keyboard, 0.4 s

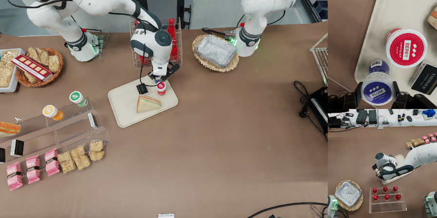R -76 872 579, -14 98 16, -71 1 -70, 55. Camera 949, -4 92 38, 100 4 0

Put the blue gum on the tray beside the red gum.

> x40
